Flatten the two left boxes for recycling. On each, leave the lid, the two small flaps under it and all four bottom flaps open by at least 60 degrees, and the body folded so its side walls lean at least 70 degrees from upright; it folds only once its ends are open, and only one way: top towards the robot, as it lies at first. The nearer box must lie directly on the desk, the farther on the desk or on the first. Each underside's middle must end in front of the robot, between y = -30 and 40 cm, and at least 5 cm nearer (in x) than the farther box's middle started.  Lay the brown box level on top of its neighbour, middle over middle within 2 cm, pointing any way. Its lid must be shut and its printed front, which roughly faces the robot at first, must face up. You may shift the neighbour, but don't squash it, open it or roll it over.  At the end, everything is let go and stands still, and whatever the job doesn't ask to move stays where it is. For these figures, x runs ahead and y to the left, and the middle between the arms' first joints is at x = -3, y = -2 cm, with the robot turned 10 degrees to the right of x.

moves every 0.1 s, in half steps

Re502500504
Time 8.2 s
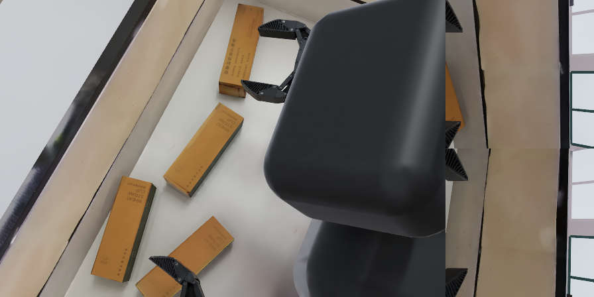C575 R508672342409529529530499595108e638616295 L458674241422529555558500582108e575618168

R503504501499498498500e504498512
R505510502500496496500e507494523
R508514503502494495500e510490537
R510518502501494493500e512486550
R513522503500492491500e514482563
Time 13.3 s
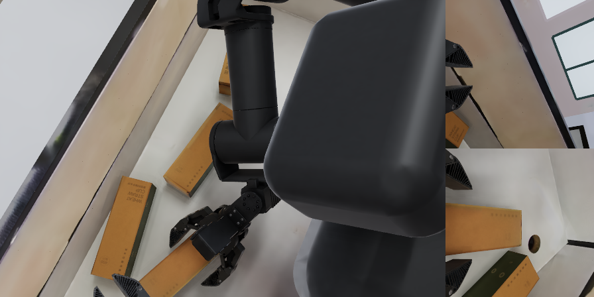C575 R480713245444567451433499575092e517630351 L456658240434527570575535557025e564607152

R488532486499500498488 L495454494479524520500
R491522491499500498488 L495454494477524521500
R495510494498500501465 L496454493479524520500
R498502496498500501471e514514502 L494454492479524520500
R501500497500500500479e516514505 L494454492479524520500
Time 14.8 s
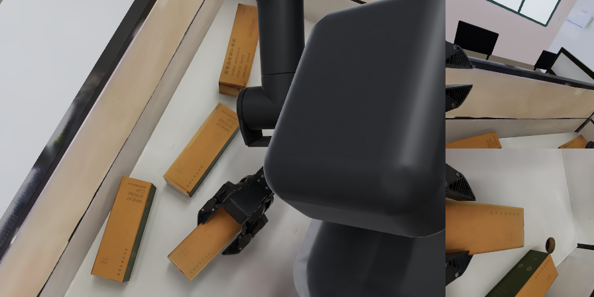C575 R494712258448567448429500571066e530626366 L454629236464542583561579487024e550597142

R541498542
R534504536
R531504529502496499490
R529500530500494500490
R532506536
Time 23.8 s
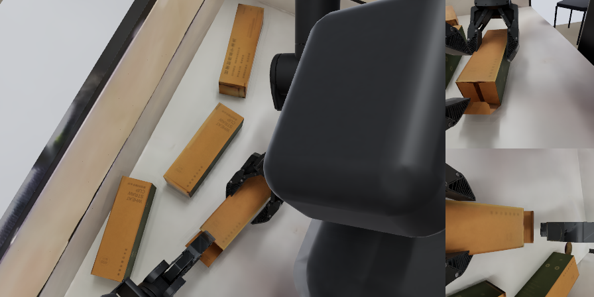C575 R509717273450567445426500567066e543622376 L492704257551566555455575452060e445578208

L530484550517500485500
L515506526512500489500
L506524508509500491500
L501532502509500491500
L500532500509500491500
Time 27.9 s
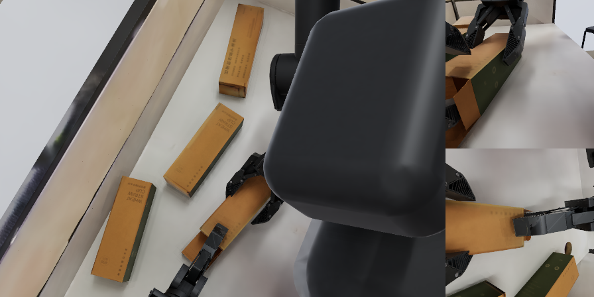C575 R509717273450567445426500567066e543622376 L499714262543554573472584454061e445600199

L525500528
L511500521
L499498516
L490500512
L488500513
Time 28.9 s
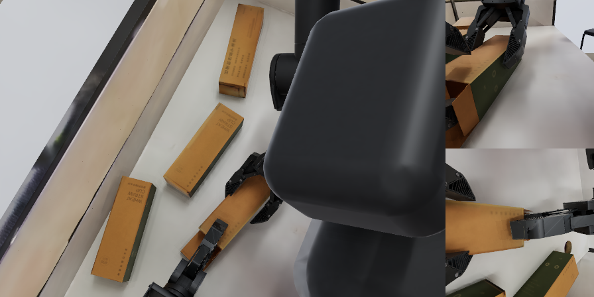C575 R508717273450567445426499567066e543622376 L499714263544553572473585454061e444600200

L471502492
L470502498
L468500503
L483500502
L487500505
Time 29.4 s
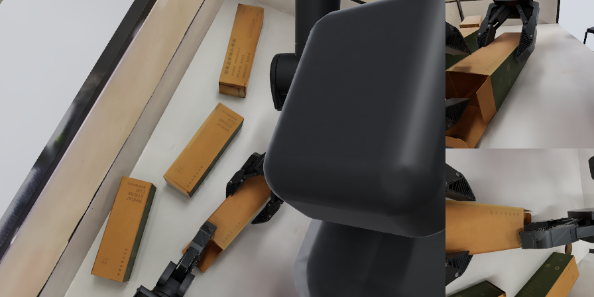C575 R509717273450567445426500567066e543622376 L493714262543554572472584454061e444598200

L488498506
L484498508
L483500506
L487500505
L493500504
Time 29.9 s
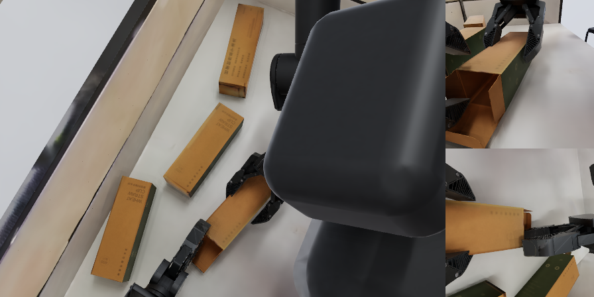C575 R509717273450567445426500567066e543622376 L490714263543554572472584454061e444597201

hold
hold
hold
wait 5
R500500500500498500519 L506484490
R500500500500498500519 L510470479
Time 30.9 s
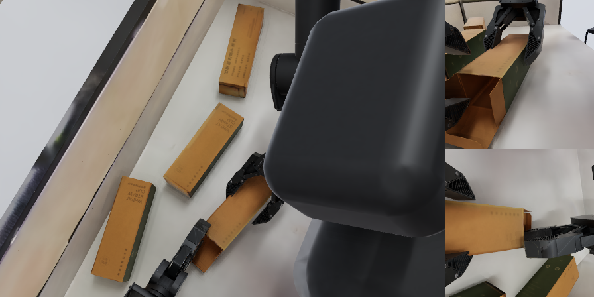C575 R509717273450567445426500567072e544621376 L491712263543553573472585454061e444595200

R504470507500500500516 L510458479491492491500
R509440513500500500506 L506450486483484484500
R501442533507490510500 L506452495479482481500
R491460554515480521500 L508462498479482481500
R492472563519476524460 L510472502482482482500
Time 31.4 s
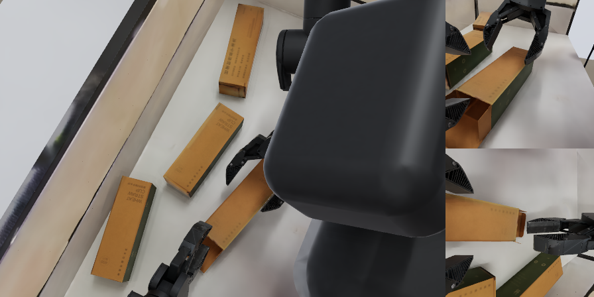C575 R510707280450566444420489558080e548611381 L493702261541559570492579439061e445584197

R499474559521476523460 L513478503481482480500
R503476555522478525460 L513484503481482480500
R509478549522478525475 L513486507481482480500
R516482544521478523487 L515490508481482480532
R516484541521478523494 L516492510481482480532
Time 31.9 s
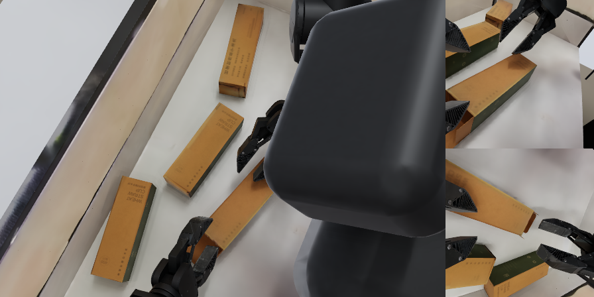C575 R512701291447565445415461536034e553598385 L495699262540564566517566426076e446580196

R522488538523478522500 L516496510481482480524
R523488536523480522500 L517496512481484480509
R524488530521478523500 L517500512481484480500
R527490527522478525500 L520502512483482480500
R530494523522478525500 L522504511483482480500
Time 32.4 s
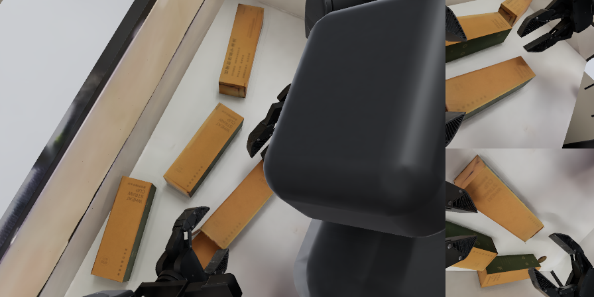C575 R517698299443563447423437509033e551591385 L499699265541567561540547421092e445580198

R533496517521478523500 L523506511481482480500
R533498512519478524500 L522508513481484480500
R536498509518476522500 L522510513482484478500
R539502502515476521500 L521512514482482478500
R536504500516476523500 L519514515481482480500
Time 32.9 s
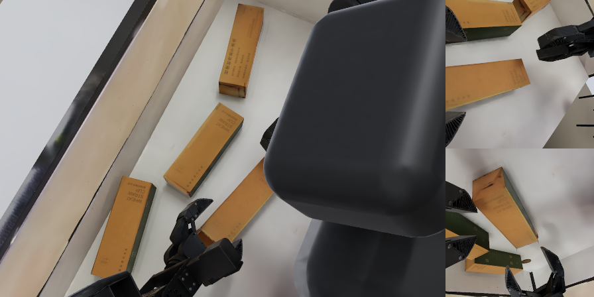C575 R524697302440557445441421483033e545593383 L503701268544570557560524424092e445584200

R536508495514478522500 L521514514482484482500
R531508491511480517500 L518512513485486483500
R525510492509484513500 L515512508488490486500
R518508491505486511500 L513510507490492489500
R518508491503488510500 L513508507491492491500
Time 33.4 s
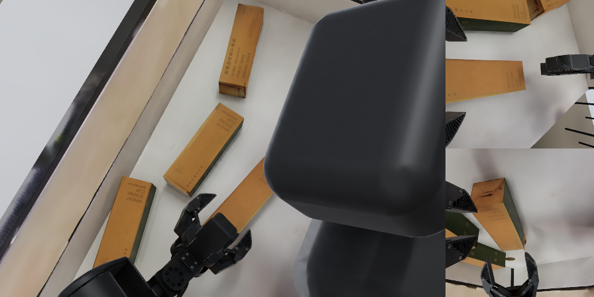C575 R529698300440553440457415468033e541601381 L506704271546571553570508429092e444588203

R513506491504486512500 L511510508491492491500
R515506490505486511500 L513510507491492491500
R512506492504490507500 L509508504494494492500
R509506495 L507504501
R503504501 L504502498
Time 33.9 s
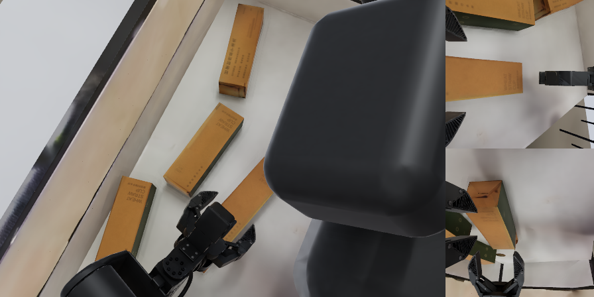C575 R531699298441550436466414463033e539605380 L507705273548571552574500432092e444590205

hold
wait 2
L515526508
L529550517
L527544513
L520534512
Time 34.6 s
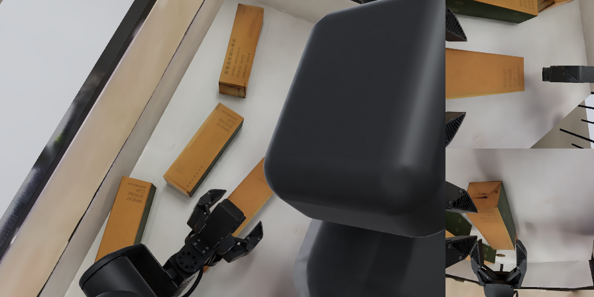C575 R531699298442550436466414463033e539605380 L512712275548570552574500432092e443597209

L513536516
L514532513498498501488
L510524511498498501488
L505510506500500500465
L501504502500500500471
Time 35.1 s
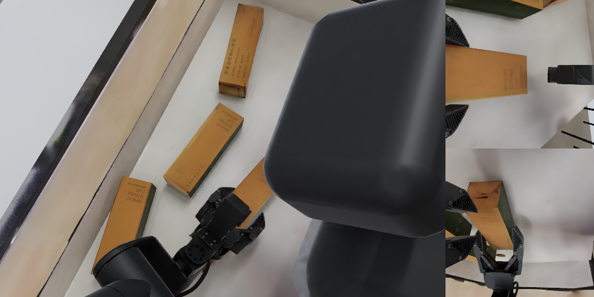C575 R531699298442550436466414463033e539605380 L514718278547571552574500433071e444604213

L498502501500500500480
L498502501500500500490
L498502501500500500490
L500502500500500500490
R506508481501498497500
R513516464502494495500
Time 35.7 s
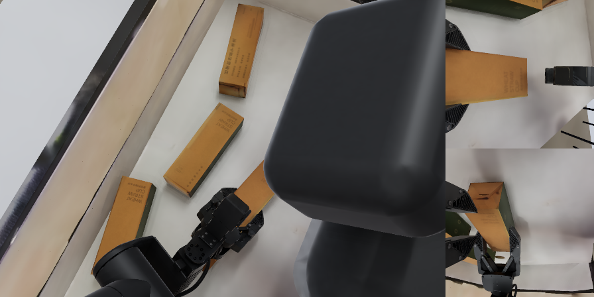C575 R532701296443552436465415461033e538606379 L514718278548571552574500433066e444603212

R514520452498490496500 L497486472500496500490
R509524455499490498500 L498470447500492500490
R504518473 L499476458498494501490
R500516473499496503500 L498488456500494500490
R496522471501494502500 L498494443500490500490
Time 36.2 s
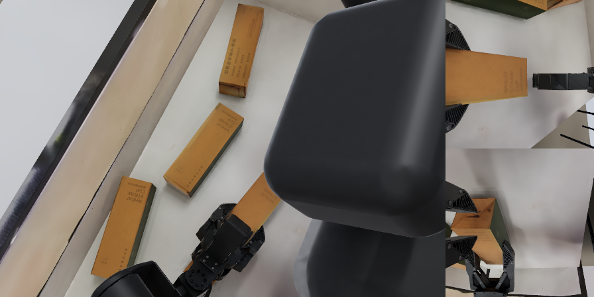C575 R532706288447552433467415459033e535614375 L513714268544571555578500437066e444600204

R497518472 L500498446499490498490
R496514475498496501500 L501504459500494500490
R495516478498496501500 L497512463500494500490
R494516480 L499514462499494498490
R495512482500496500500 L500512469
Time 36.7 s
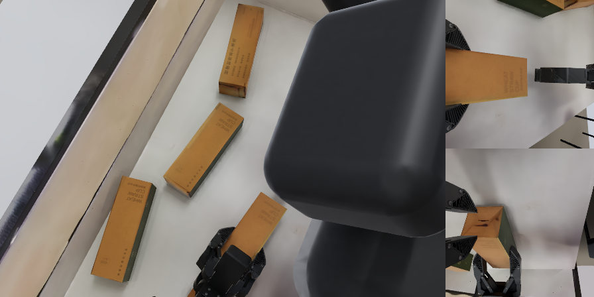C575 R531710283449552431470414458033e532619372 L513716257541571557581500441066e445601196

R501508488 L502506481500496500490
R498506487 L501504493
R498510487497498499500 L504502498
R495508487 L503502501
R494508488 L501502502
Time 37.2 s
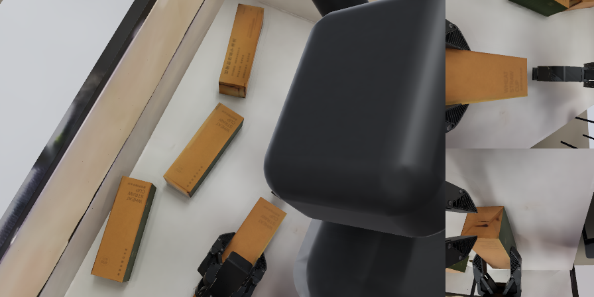C575 R529712280450551430471414458033e531620370 L513717256540571558582500443066e446602194

R495506487 L499504503
R497508486498498501500 L501504502
R499506489
R502504495
hold
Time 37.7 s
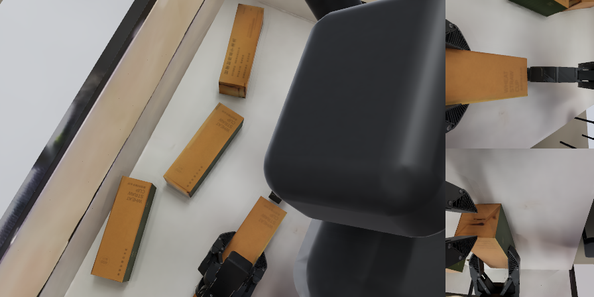C575 R528713278450550429472414459033e530622369 L514718256541571558582500443066e446603194

hold
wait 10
R493502495488500508500
R487504491475500517500
R484510495472500519500
R486512494472500519500
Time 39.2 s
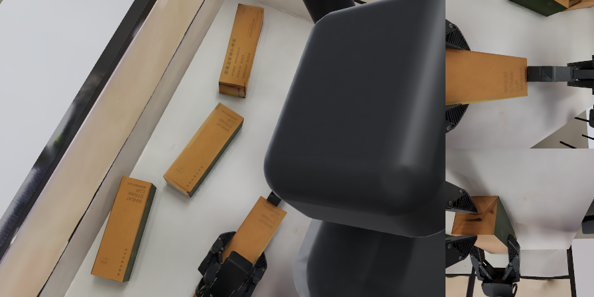C575 R526713276447531421482405475033e535628369 L514718256541571558582500443066e446603194

R490514494486502512500
R496518497
R496508493
R492504493
R491504491
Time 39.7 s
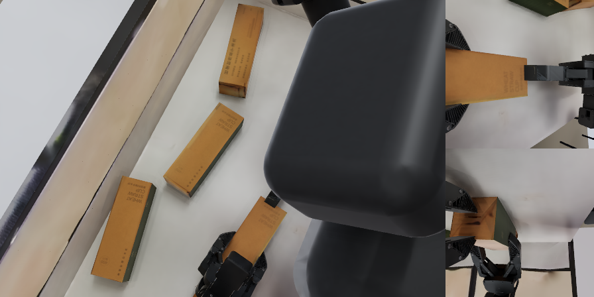C575 R525715275445526421485403479033e537632367 L514718256541571558582500443066e446603194

R489504488
R491500491500500500492
R492496493500500500492
R495496496513500491494
R497498499527498482504
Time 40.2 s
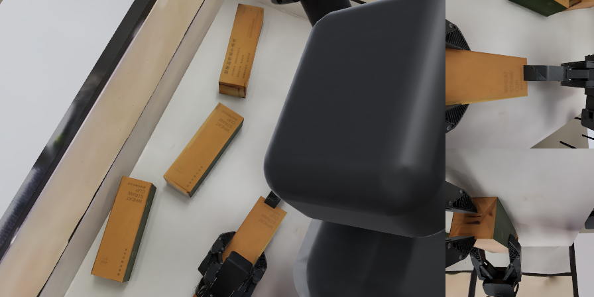C575 R525715275446533423481406473032e535629367 L514718256541571558582500443066e446603194

R498498501531498477500
R499498503531500477500
R500498504534500478506
R500496504534498478500
R500496504531498477506
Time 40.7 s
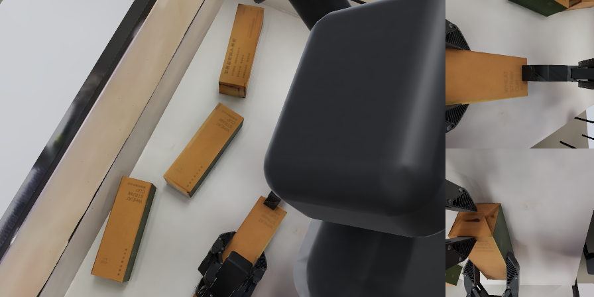C575 R526714276456564437463423448036e523619365 L514718256541571558582500443066e446603194

R500494504531500477500
R499494503532500479500
R499494503532500479500
R498494501519500488522
R495496498505498497521
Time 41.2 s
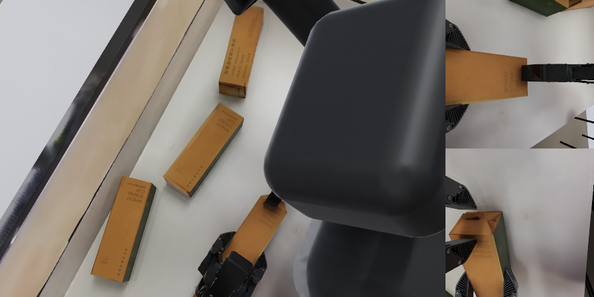C575 R527714276468582453453443433047e513613359 L514718256541571558582500443066e446603194

R496498500500500500517e506496508
R496500502500500500507e507498510
R497500504
hold
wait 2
R496510493488500511500
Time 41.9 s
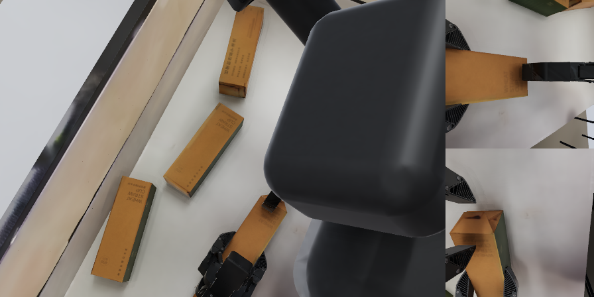C575 R525713276466580451454440434059e515613360 L514718256541571558582500443066e446603194

R493522486473500518500
R503528487472500519500
R498520487472502519500
R503510487471500517500
R498502492470500520500
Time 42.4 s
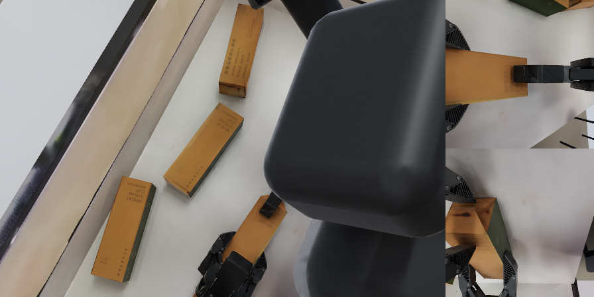C575 R524716272455560434466420451059e524622364 L514718256541571558582500443066e446603194

R498492496484502513500
R501484497
R504480503
R508484512
R506480512 L496502497
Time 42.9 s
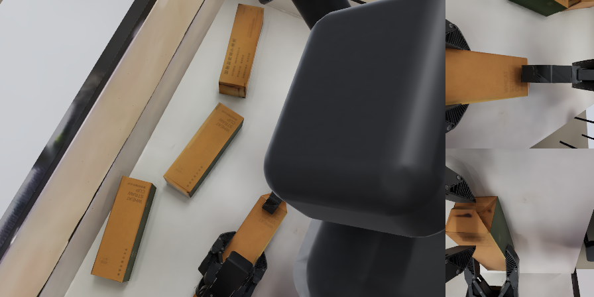C575 R525714274451553431469415456060e527623367 L514718256541571558582500443066e446603194

R506478512
R504474512
R503470510
R498470505
R494470501
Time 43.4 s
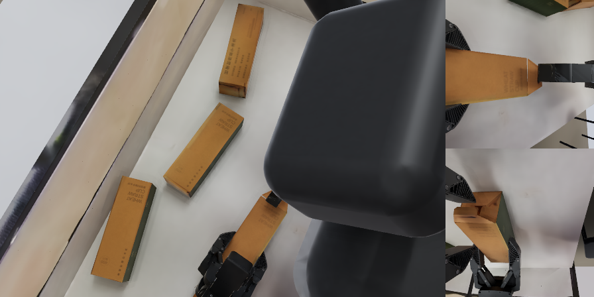C575 R526708276451552430470415457060e527619369 L514718256541571558582500443066e446603194

R492486497500500500500
R489500492
R490506489
R492506488501498497500
R494508488
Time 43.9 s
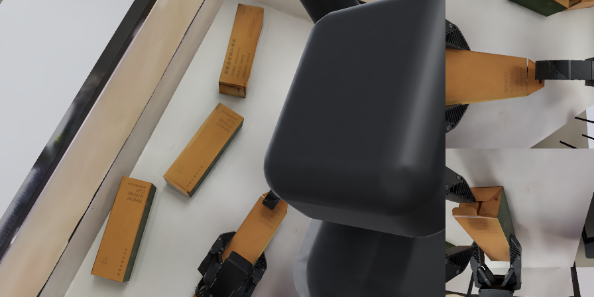C575 R524708275452553430469415457060e526618368 L514718256541571558582500443066e446603194

R490504489
R495502496
hold
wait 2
R496504493
R494504488
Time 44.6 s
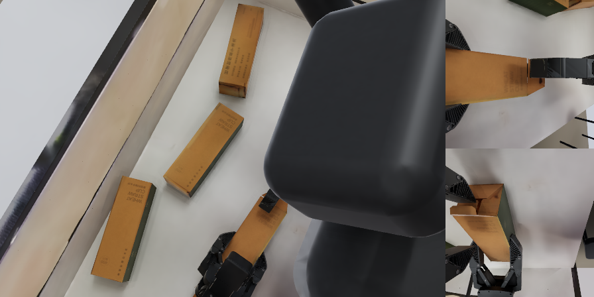C575 R522708273452553430469415456060e525618368 L514718256541571558582500443066e446603194

R492502484
R490504485
R495502487
R503498487
R507496487
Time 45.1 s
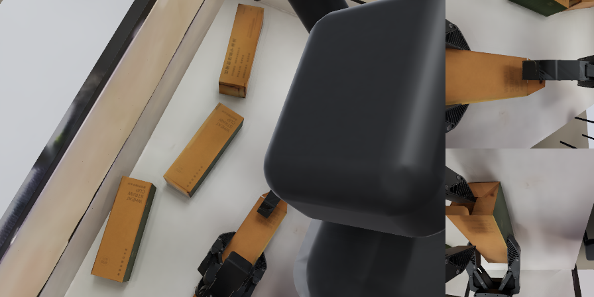C575 R522710271452554431469416456060e524620366 L513718256541571558582500443066e446603194

R511494486
R512494494
R516494501
R519496506
R522496507
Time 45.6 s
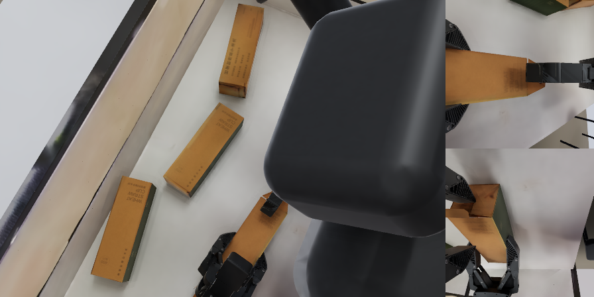C575 R524709272451554431470416456060e525621366 L514718256541571558582500442066e446603194

R526496502
R530496498
R537496493
R537498490
R514498493500512500500
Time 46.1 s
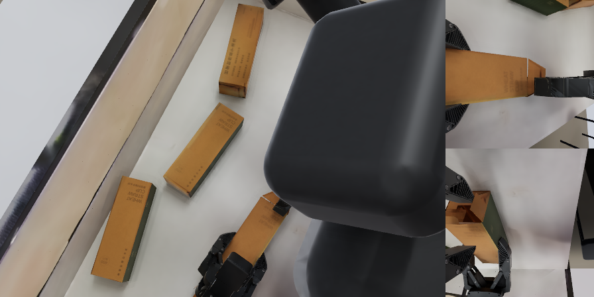C575 R530709272451553431469415456060e528625366 L514718256541571558582500442066e446603194

R493498495500524500500
R484496495497530499500
R482496496497530499500
R482498487499518498500
R482498473499506498500
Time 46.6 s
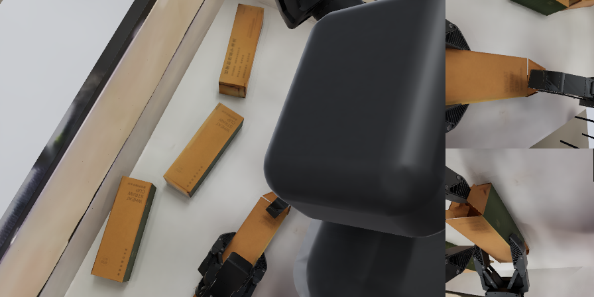C575 R525709270438553442461416463060e536635365 L514718256541571558582500442066e446603194

R478502471
R479508472
R482506487e508502503
R486500498e512492514
R486500512
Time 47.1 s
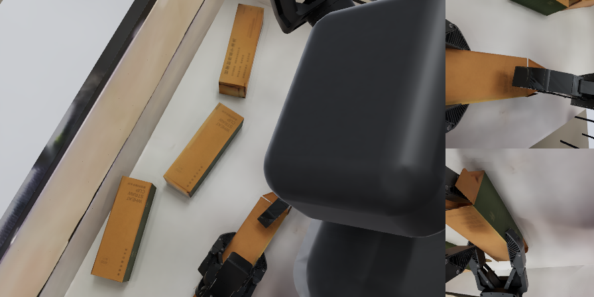C575 R522710266439553442461415463060e536636363 L514718256541571558582500442066e446603194

R483500511
R492498515
R501496520
R506498524
R505498527
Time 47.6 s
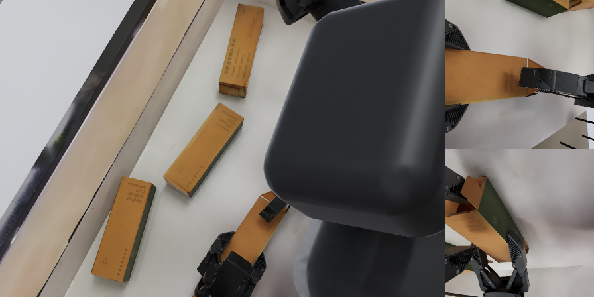C575 R523709269439554441461416464060e537633366 L513718256540571558582500443066e446602194

R500498527e521482523
R496498527e521482523
R489498528
R489498526
R487500527
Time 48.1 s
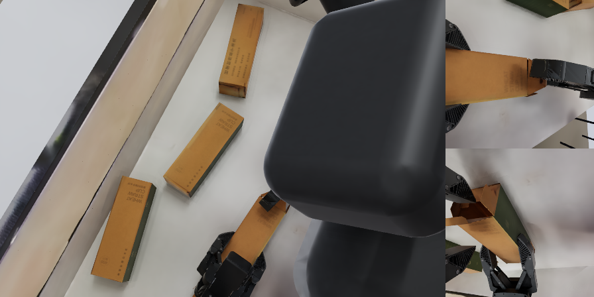C575 R523709275439553442461415464060e540629371 L513718256540571558582500443066e446602194

R481500530
R495494496500484500500
R513488460500468500500
R507492456501472502500
R494500471501484502500
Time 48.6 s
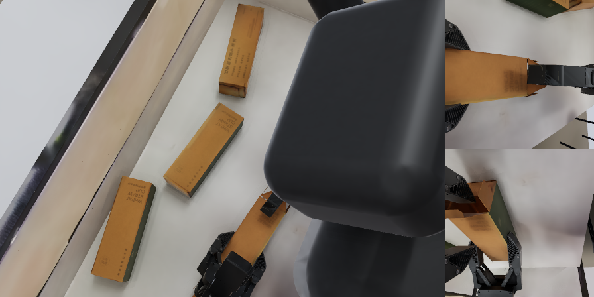C575 R523708271448554433466416458060e533623370 L513718256540571558582500443066e446602194

R490506476501490502500
R488508477501490502500
R492514484
R493522495
R503520505
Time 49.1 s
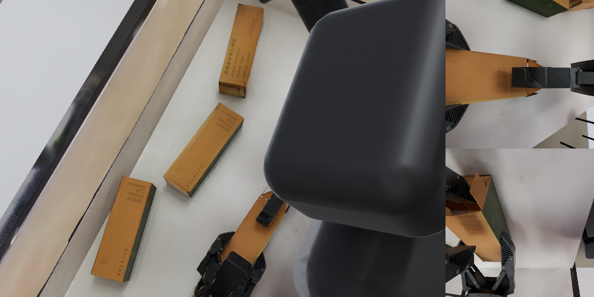C575 R521711267452553430470415456060e529624367 L513718256540571558582500443066e446602194

R513520516
R516524523
R516526523
R517530525504502495500
R516530523506502495500
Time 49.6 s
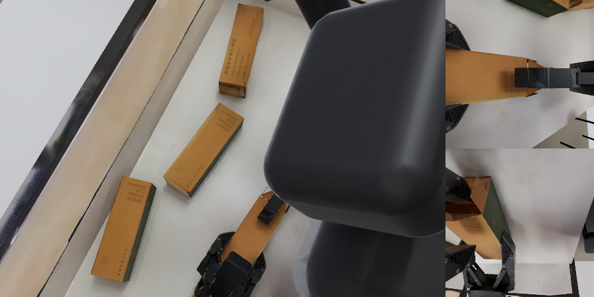C575 R522711268450549428473413459058e531624368 L513718256540571558582500443066e446602194

R517534525508502494500
R519536528508500494500
R523540531508500494500
R520540530509502491500
R518540527511502490500
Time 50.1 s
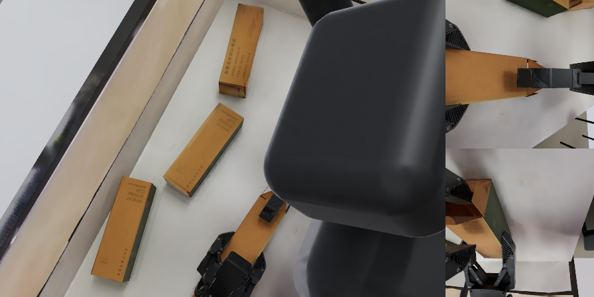C575 R523712269450549428472413460057e532625369 L513718256540571558582500443066e446602194

R517540525512502492500
R511522517507500496500
hold
hold
hold
hold
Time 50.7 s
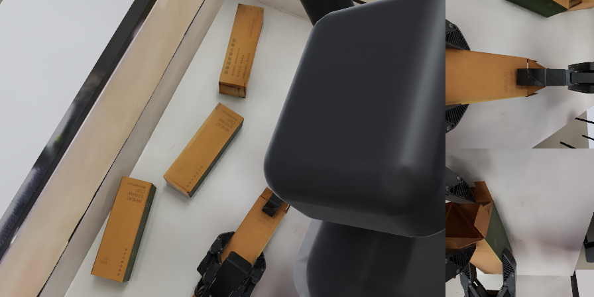C575 R525716272452553431470415456059e532625369 L513718256540571558582500443066e446602194

R514484520 L503500501500500500517
R530468541 L503500501500500500517
R530462550 L506484504501500497514
R524460544 L507470505501500497506
R518462536 L499446507
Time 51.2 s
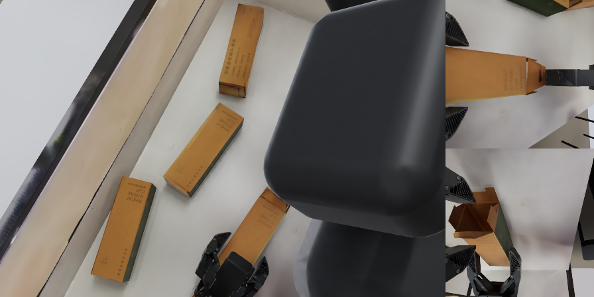C575 R531708280452553430470415456059e535616374 L513715255541572557582499442082e446600194

R517468534 L496428509
R514476527 L495434512
R498468528496510488500 L488466515503500501460
R487456531493520477500 L480490517502500499460
R472452537493524477500 L477500521502500499460
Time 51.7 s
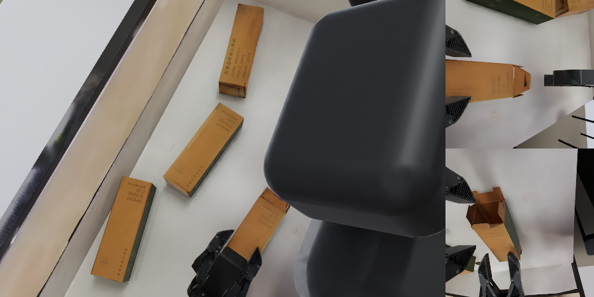C575 R533701286453556432459418461059e537605379 L511707257541571557582499442055e446591192

R470458538493524477500 L476502523503500501460
R466468540495524478500 L490504516503500501469
R465472541495524478500 L504504507502500499480
R464476539495526478500 L521504494502500499492
R461478538498526479500 L532506484
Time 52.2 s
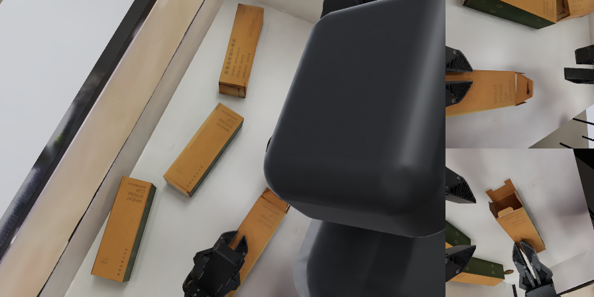C575 R527693296453565440431430479059e544583382 L509709258540571558582501442014e445593193

R463484537497524477500 L542506476
R463486537497524477500 L542510472
R459492539498526479532 L538512474
R460494536498526479532 L535512476
R459498534498526479525 L534516478
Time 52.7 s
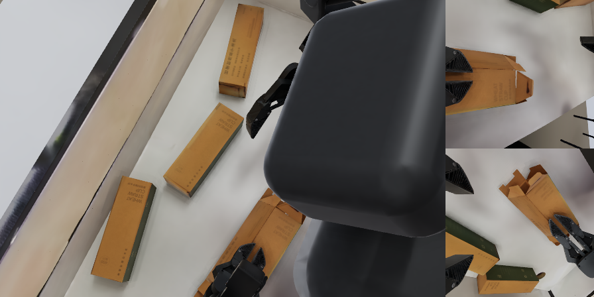C575 R520692304456573448415447497082e549571382 L517711253540571558582501442013e446598192

R458498533501524479509 L535520480
R457502531501524479500 L531526482
R458502528499526480500 L527528486
R457506526500526478500e495490496 L522530491
R458508524500526478500e486492494 L518528495
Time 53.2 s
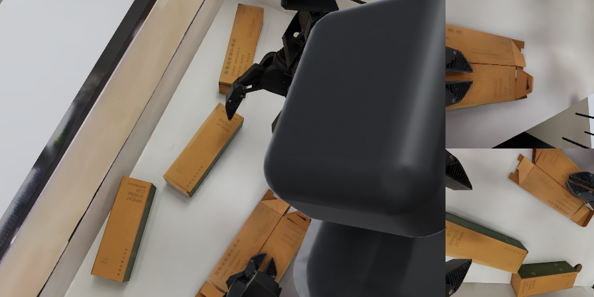C575 R511694312463583458407469521091e551567381 L524719248540572557582500442013e447607191

R456510520501524479500 L513522498
R462514517503524479500 L508514503
R461518511503524479500 L506506504
R462520506502524477500 L505500504
R463524498502524477500 L504468507
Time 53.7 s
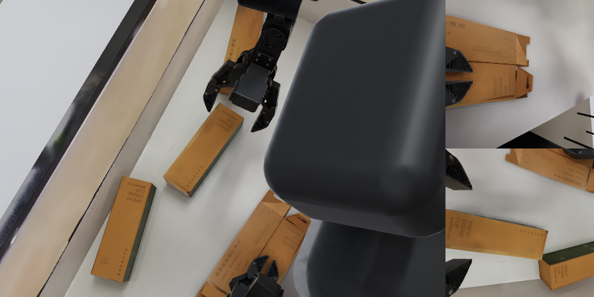C575 R503698316472590466410487540091e545568379 L525723247540572557582500442013e448611192

R465524493503522480500 L504444507
R476518492503514487500 L501448506
R483516488503508492500 L495460507
R487516488503508492500 L494462510
R489514488502506495500 L494464510
